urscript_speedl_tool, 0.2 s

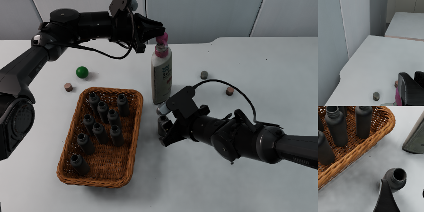R 23 577 336, -49 66 57, 76 0 65, 41. L -3 420 501, 90 28 32, 34 0 -94, 9. Camera 696, -1 84 55, 100 1 0

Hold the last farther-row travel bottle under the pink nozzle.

speedl(in_tool([-0.016, 0.002, 0.047, 0.00, 0.01, 0.00]), a=5) # right
rq_move(151) # right
speedl(in_tool([0.000, 0.000, 0.000, 0.00, 0.00, 0.00]), a=5) # left
rq_move(233) # left
